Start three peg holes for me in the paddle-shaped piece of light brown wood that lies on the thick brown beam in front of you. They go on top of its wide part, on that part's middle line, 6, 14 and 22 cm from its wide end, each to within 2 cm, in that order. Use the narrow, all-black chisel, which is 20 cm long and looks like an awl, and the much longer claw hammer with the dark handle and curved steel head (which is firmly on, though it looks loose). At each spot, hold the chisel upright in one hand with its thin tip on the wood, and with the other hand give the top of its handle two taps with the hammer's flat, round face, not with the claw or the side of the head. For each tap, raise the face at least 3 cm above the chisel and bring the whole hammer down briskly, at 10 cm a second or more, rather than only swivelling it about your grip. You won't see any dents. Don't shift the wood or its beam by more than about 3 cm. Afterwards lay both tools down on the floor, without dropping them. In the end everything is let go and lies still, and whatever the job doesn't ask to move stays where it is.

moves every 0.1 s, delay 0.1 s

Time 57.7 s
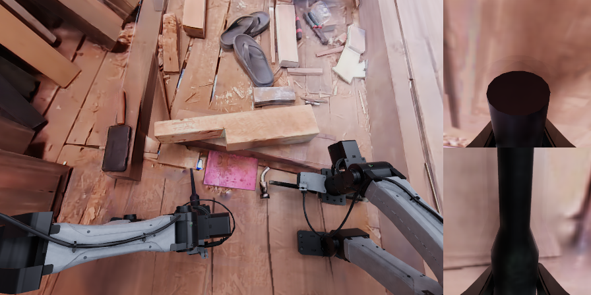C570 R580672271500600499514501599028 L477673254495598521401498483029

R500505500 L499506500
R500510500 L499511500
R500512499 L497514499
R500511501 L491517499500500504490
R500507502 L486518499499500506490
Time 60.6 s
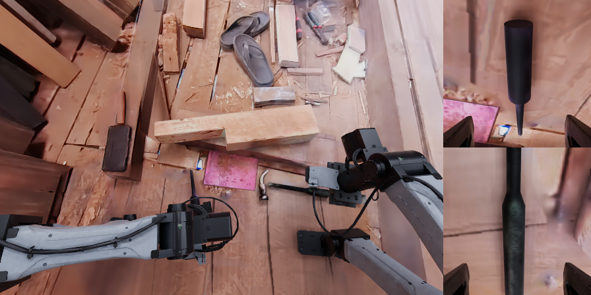C570 R580655271500600498514502599070 L477656254495598522401499484069

hold
hold
hold
hold
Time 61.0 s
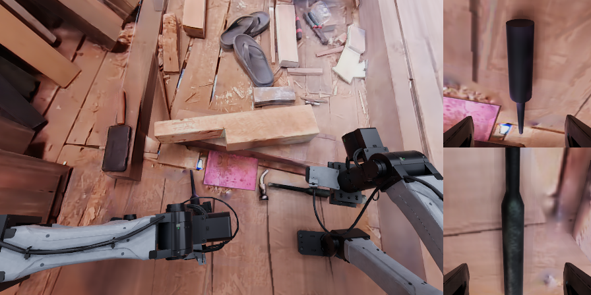C570 R580654271500600499514501599070 L478655254496598522401499484069

hold
hold
hold
hold
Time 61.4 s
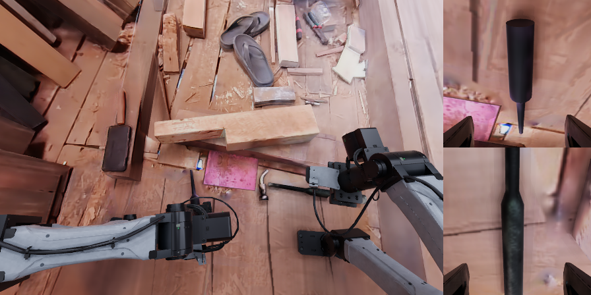C570 R580654271500600499514501599070 L478655254496598522401499484069

hold
hold
hold
hold
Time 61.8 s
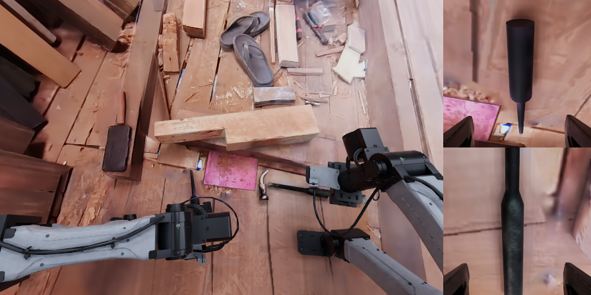C570 R580654271500600499514501599070 L478655254496598522401499484069

hold
hold
hold
hold
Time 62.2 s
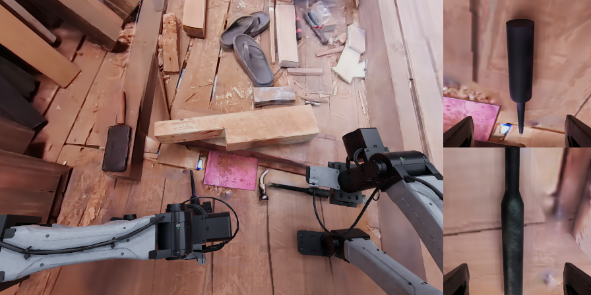C570 R580654271500600499514501599070 L478655254496598522401499484069

done
